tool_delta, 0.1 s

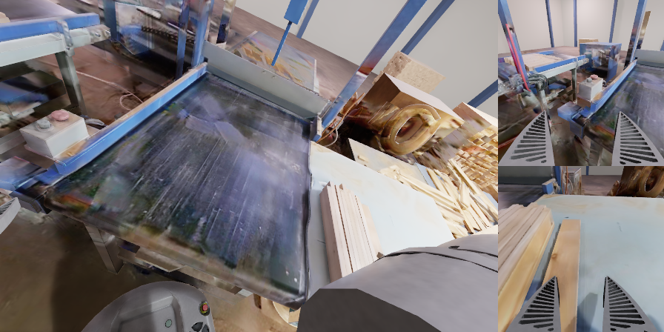R 782 579 266, 11 64 76, 99 0 -15, 81. L -344 419 166, -33 38 87, 93 0 36, 119. Base. Head -29 51. Camera 613, 24 69 68, 94 -33 0

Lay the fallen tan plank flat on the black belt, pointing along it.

R509500493499501500539 L500500500 B500500500 E500500
